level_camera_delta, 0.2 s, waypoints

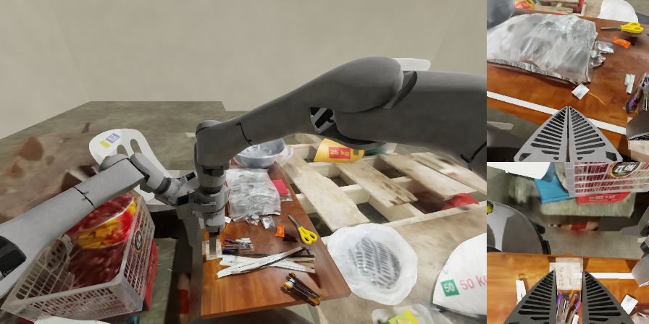R -101 575 399, -7 100 -2, -18 0 98, 45. L -122 582 526, 52 82 25, 42 0 -91, 0. Base. Camera 601, 0 54 84, 100 0 0

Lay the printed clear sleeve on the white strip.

R500503501501500500497 L500500500500500500500 B499500499
